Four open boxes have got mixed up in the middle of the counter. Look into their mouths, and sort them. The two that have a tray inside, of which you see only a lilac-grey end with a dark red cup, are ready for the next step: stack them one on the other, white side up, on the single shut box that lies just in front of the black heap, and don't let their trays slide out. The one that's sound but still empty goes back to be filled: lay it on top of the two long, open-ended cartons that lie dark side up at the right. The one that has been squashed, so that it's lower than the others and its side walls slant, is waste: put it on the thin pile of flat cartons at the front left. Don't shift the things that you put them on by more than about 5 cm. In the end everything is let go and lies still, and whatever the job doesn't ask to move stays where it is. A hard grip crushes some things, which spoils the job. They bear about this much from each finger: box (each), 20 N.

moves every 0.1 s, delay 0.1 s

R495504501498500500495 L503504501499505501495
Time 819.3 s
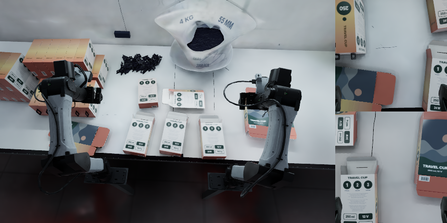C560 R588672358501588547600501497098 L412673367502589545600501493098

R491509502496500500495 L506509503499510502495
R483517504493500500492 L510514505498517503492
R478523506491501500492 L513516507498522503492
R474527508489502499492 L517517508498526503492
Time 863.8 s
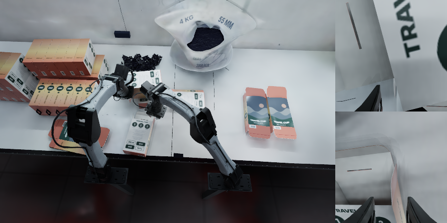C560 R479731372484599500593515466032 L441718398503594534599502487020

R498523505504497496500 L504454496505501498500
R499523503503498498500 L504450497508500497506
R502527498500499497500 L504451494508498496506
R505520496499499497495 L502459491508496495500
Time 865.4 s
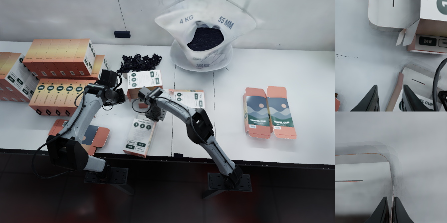C560 R481735370492600501595508470003 L436699380505589545597485519025

R518462496502500503500 L500494489502495496500
R516465496502500503500 L500493490503496496500
R511472499502500503500 L500494492502498497500
R512476500 L500494493502498497500
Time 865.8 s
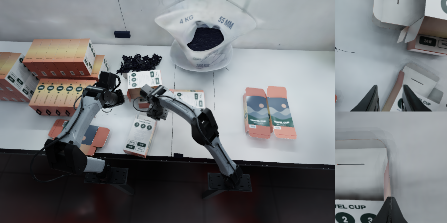C560 R484728367491600501595509471000 L436699378505589546596482524025

R512478500 L500494493502498498500
R512477500 L501495493502499498500
R511475500502501502500 L501494493502499498500
R511476500502501502500 L501495493502499498500
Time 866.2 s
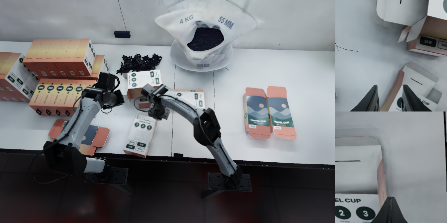C560 R486726366492600501595508471000 L435698377505588547595481526025

R511477500502501503500 L501495493502499498500
R512478501502501503500 L501494493502499498500
R511479501502501502500 L501494495
R508481502502501502500 L501495496
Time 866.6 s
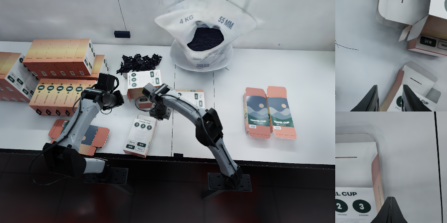C560 R488724365492600501595508471000 L435698376505588547594480528025

R506483502 L501496496
R506484503502501503500 L502496496
R505484503502501503500 L501496496
R506484502 L502496497
